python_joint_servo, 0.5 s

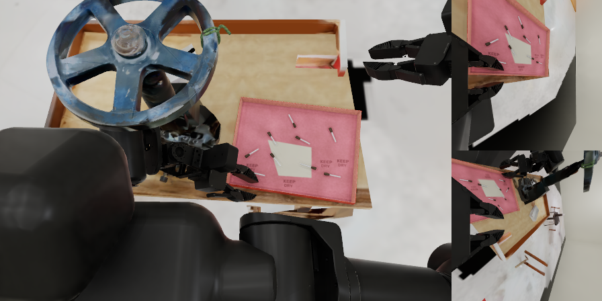R joints 4 -67 -23 -90 -31 20 83, 440 -449 211, 39 72 -57, 88 -47 0, 28. L joints -40 18 -73 -124 26 66 -22, 218 -197 24, -10 -71 -70, -99 13 1, 30. Camera -1 -201 854, 35 7 -93, 2 -100 -7
right.servo_j([0.070, -1.171, -0.395, -1.568, -0.544, 0.356, 1.441])
right.gripper.move(0.028)
left.servo_j([-0.699, 0.309, -1.274, -2.171, 0.456, 1.160, -0.376])
left.gripper.move(0.030)

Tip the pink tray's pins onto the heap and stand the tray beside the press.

right.gripper.move(0.029)
left.servo_j([-0.691, 0.317, -1.297, -2.141, 0.439, 1.116, -0.376])
left.gripper.move(0.026)
